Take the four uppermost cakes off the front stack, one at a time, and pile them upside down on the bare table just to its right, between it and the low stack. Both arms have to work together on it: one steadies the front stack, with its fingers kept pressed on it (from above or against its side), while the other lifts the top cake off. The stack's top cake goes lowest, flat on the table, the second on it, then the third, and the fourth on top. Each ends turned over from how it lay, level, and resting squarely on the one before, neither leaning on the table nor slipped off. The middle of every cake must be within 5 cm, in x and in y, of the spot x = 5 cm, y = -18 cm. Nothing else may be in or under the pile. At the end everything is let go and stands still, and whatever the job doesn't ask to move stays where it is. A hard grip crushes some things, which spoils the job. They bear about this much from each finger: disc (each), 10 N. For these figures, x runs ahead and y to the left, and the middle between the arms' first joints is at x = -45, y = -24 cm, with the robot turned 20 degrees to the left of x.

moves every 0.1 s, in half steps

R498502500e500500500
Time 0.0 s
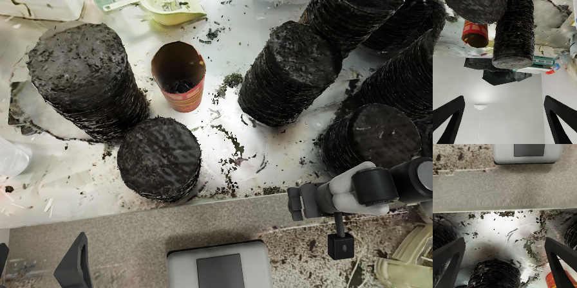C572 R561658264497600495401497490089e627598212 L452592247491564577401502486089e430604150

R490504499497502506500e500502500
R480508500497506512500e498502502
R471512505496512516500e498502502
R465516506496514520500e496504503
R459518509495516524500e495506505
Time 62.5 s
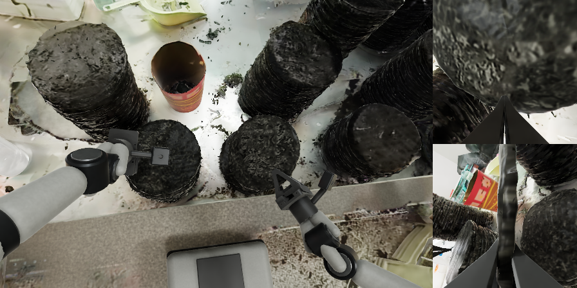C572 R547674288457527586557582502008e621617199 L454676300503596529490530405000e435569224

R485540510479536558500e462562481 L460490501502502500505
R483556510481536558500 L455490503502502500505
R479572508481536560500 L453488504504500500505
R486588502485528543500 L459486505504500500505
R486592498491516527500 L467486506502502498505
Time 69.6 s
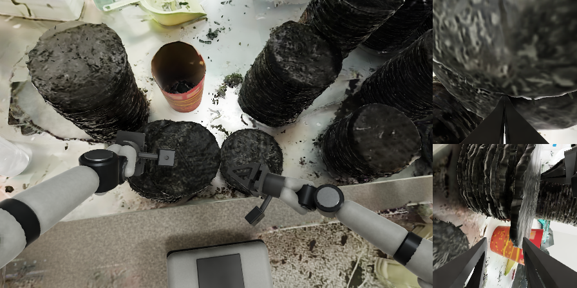C572 R519679287415541534462409515039e611614222 L457682301503595531490531405000e438573227

L502502498500500500505
L500502498500500500505
L500502498500500500505
L502500498500500500505
R475502509503500506500 L500502498500500500505
R451502520507500513500 L500502498498500500505
R430500526508500521500 L502500500500500500505
R428494534509500523500e434568500 L500500502500500500505
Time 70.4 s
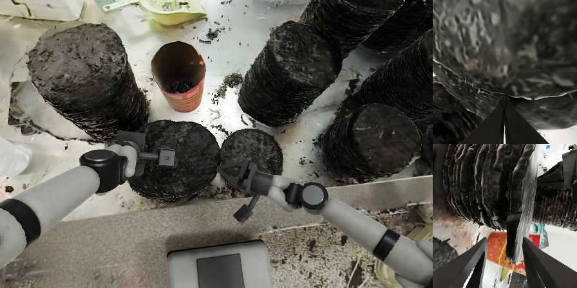C572 R510681290412533534469406511039e604620223 L457682301503595531490531405000e438573227

R440492529508502521500e440562495 L500500500500502500505
R450492518504502519500 L500500500500500500505
R467486504501500512494 L500500500500500500505
R487474509502502504494 L500500500500500500505
R497460512502502502488e508510485 L500500500500500500505
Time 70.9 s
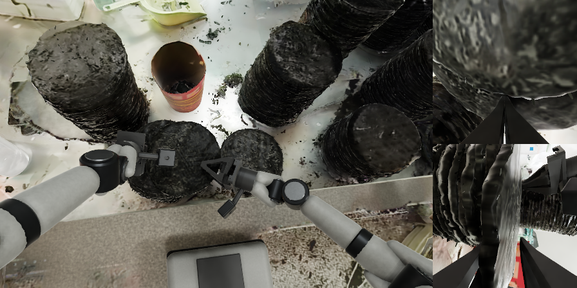C572 R500677292409524535478403509031e596628223 L457682301503595531490531405000e438573227

R501458512502502502492e510510481 L500500500500500500505
R501468508500502502487 L500500500500500500505
R498480496498500500492 L500500500500500500505
R500486500498502500488 L500500500500500500505
R502492502500502502493 L500500500500500500505
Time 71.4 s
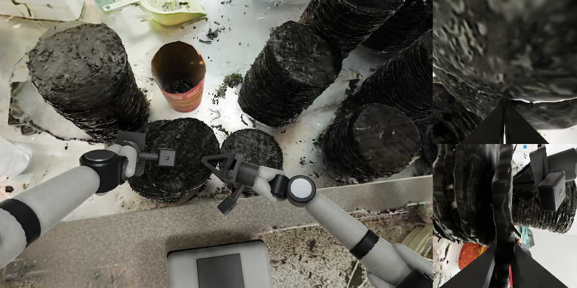C572 R500671294409523535478403508012e598629221 L457682301503595531490531405000e438573227

R503498504 L500500500500500500505
R502498504 L500500500500500500505
R502498502 L500500500500500500505
R502498502 L500498502500500500505
L500498502500500500505
L500498502500500500505
L500498502500500500505
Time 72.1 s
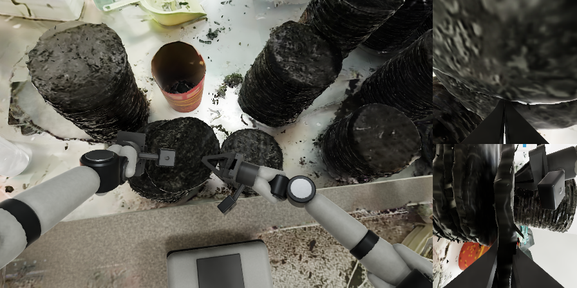C572 R500671294409523536479403508008e600628220 L458682301503595531490531405000e438573227

L500498502500500500505
L500498502500500500505
R521490496 L500498502500500500505
R541482491 L500498500500500500505
R584468484498504498500 L500500500500500500505
R613458479498508498500 L500498502500500500505
R635470480492516499500e591442442 L500498502500500500505
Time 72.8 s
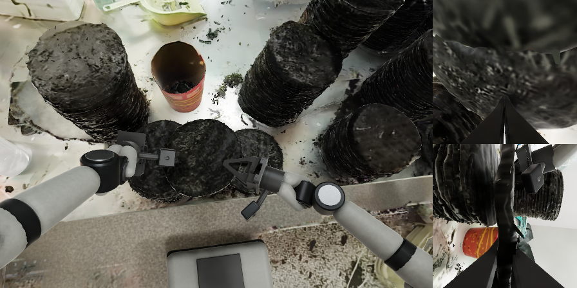C572 R513664290410522537480403510008e610621216 L458682301503595531490531405000e438573227

R636488476484522502500e582440439 L500500500500500500505
R611508463462528512500 L500500500500500500505
R589514460447532520500 L500500500500500500505
R569504476447534524500 L500500500500500500505
R557498481449532526500 L500500500500500500505
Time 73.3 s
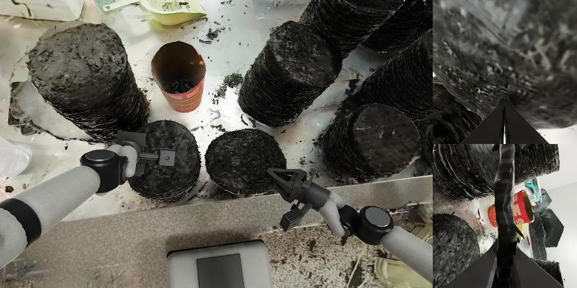C572 R541662285420525554504412548008e626605206 L458682301503595531490531405000e438573227

R544500483448532528500e522458486 L500500500500500500505
R538502482448532530500e518464488 L500500500500500500505
R528504485452532533500 L500500500500500500505
R523502489454532535500 L500500500500500500505
R513502491453534537500 L500500500500500500505
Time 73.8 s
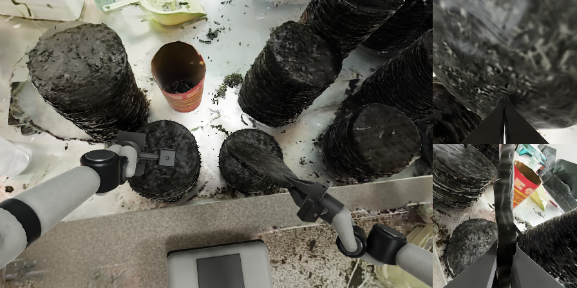C572 R549663281430530565545448573008e629597204 L458682301503595531490531405000e438573227

R506498497457534539500 L500500500500500500505
R498496502461532544500 L500498500500500500505
R495500507460532546500 L500496500500500500505
R491502511462532548500 L500494500500500500505
R487502510464530550500 L498492500500500500505
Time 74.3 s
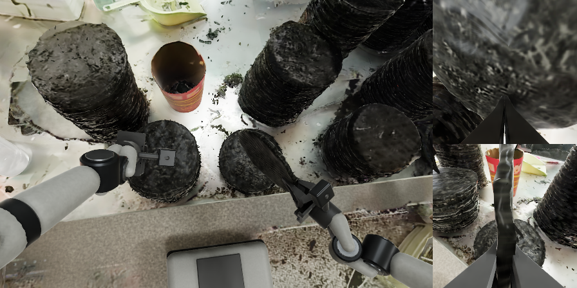C572 R550665282440531574578499563008e629599203 L458682301503595530490531405000e438572227

R488506513466530552500 L500492500500500500505
R488512513466530552500 L500492500500500500505
R490516515467530555500 L498490500500500500505
R490516515469530555500e484534498 L498486500500500500505
R490518515469532555500e482536500 L498480500500500500505
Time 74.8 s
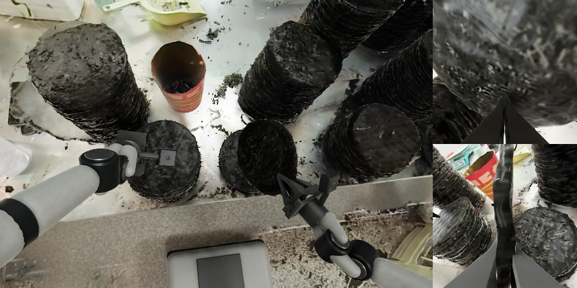C572 R549671284449531580579553530008e626608201 L458680301503595530489530405000e437571227

R490514519473532555500 L498476502502500500505
R490504529479534556500 L488464501502498500505
R491514523479534556500 L478456499502498500505
R488522517479534558500 L464450500502498500505
R488522519483536558500 L462450501502500500505
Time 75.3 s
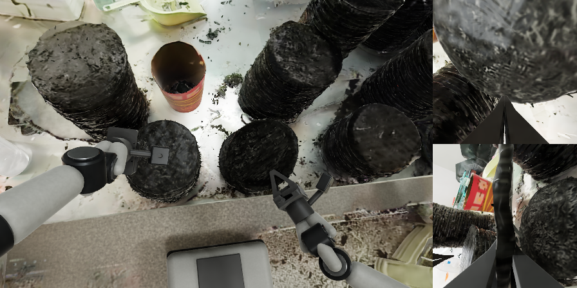C572 R546676288459528587547588494008e619620197 L454672300503595530490530405000e435565223

R486536518485538559500 L460458499502500500505
R484552516485538559500e441574469 L464466500502500500505e479488471
R489572511489528543500e441564475 L474478499502500500505e483494478
R493578509495518526500 L482486500502500498505
R499562508498510514500 L492492499500500500505
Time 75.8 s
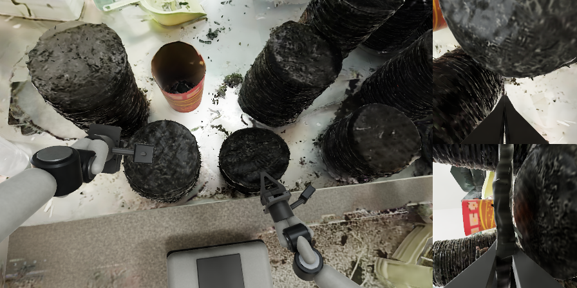C572 R543693290470526592511596476008e607634191 L447667299504595530490530405000e432563219

R497538508501508508500 L496494502500500500505
R501508512503504504500 L498494504502500500505
R501494512 L498496502502498500505
R505490511 L498496502502500500505
R505490511 L498496504502500500505
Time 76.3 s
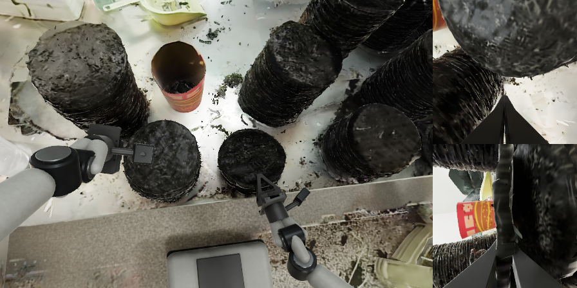C572 R542697290471526592507596475008e604637191 L447667299504595530490530405000e431562218

R505490511 L498496504502500500505
R505492511 L498498502502500500505
R503494506 L498498502502500500505
R502498502 L498500500500500500505
L500500500500500500505
L500500500500500500505
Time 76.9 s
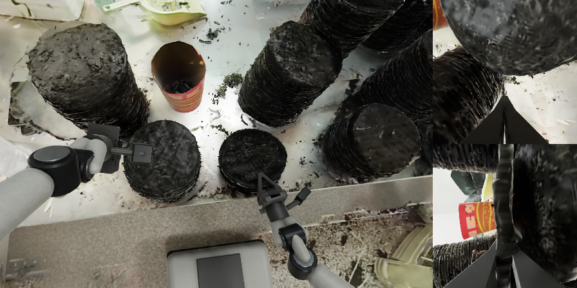C572 R543696290471525593507597476008e604637191 L447666299504595530490530405000e431562218

R502500502502500498516 L500500500500500500505
R502500500502500498516 L500500500500500500505
R500500500500500500510 L500500500500500500505
L500500500500500500505
L500500500500500500505
L500500500500500500505
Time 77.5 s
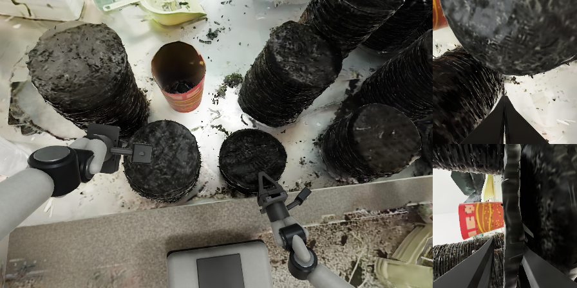C572 R543697290472525593507597476023e604637191 L447666299504595530490530405000e431562218

R500508500485500494509 L500500500500500500505
R500514502471500490509 L500500500500500500505
R497510508465500490513 L500500500500500500505
R497510506463500490509 L500500500500500500505
R501514494465500490505 L500500500500500500505
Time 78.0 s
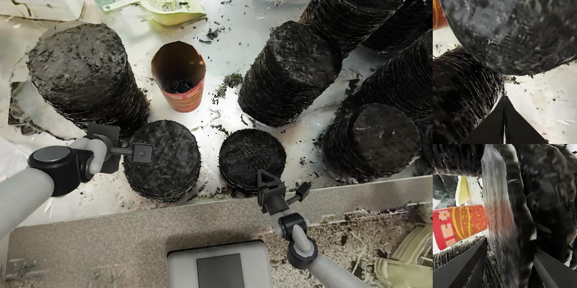C572 R543700291475550583514587453039e605635196 L447666299504595530490530405000e431562218

R501512488471500490500 L500500500500500500505
R505508474482500496500 L500500500500500500505
R506502464492500499500 L500500500500500500505
R511502455e529476493 L500500500500500500505
R511510443e529474489 L500500500500500500505
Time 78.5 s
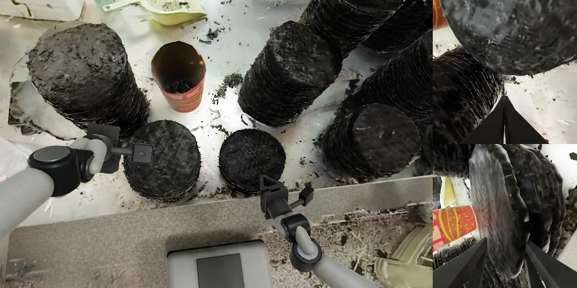C572 R545701284477559577517581444040e609632197 L447666299504595530490530405000e431562218

R510488453502500502500 L500500500500500500505
R512464469508500503500 L500500500500500500505
R510458467512500503500 L500500500500500500505
R514456463516500504500 L500500500500500500505
R510460467516500504500 L500500500500500500505
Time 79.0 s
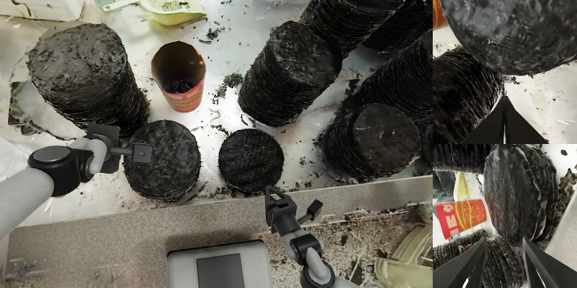C572 R547691277474550583514587452040e616626192 L447666299504595530490530405000e431562218

R511466475514500504500 L500500500500500500505
R508476485510500503500 L502500500500500500505
R505488491 L500500500500500500505
R503498492 L500500500500500500505
R502498496 L500500500500500500505
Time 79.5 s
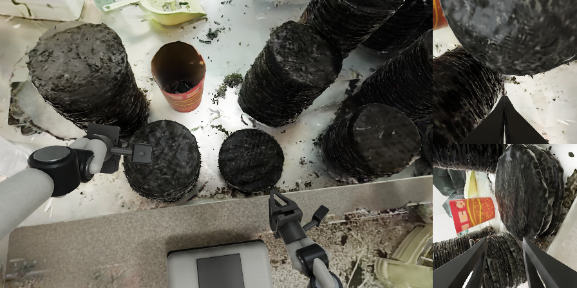C572 R548687274473545585513590457040e619622190 L447666299504595530490530405000e431562218

L500500500500500500505
L500500500500500500505
L500500500500500500505
L500500500500500500505
L500500500500500500505
L500500500500500500505
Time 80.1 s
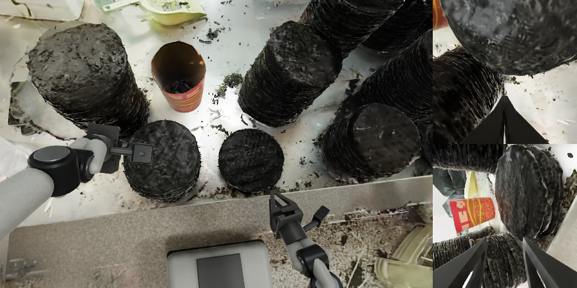C572 R548687274473545585513590457040e619622190 L447666299504595530490530405000e431562218

L500500500500500500505
L500500500500500500505
L500500500500500500505
L500500500500500500505
L500500500500500500505
